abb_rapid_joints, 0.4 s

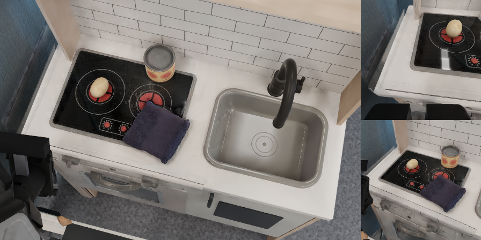R joints 48 71 13 13 32 27, 221 135 -15, 79 9 -61, 12 -99 1, 0. Camera 61 -181 874, 34 9 -94, 25 -97 0
MoveAbsJ [47.6,71.4,13.0,13.1,31.6,27.2], vmax, fine, tool0;
g_MoveTo 0.0;

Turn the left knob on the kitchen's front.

MoveAbsJ [45.2,78.5,13.0,18.9,30.3,27.2], vmax, fine, tool0;
